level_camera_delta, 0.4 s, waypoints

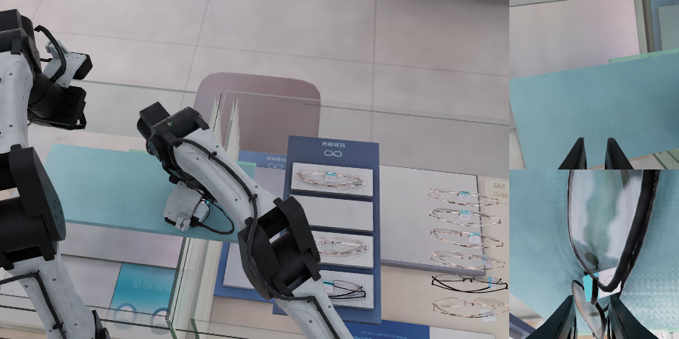R -75 939 555, 24 95 22, -87 11 48, 23. L -314 803 613, 19 94 27, 95 -12 -28, 15. Camera 976, 0 84 54, 100 0 0

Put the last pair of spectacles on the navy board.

R501498499500500500485 L500500500500500500501
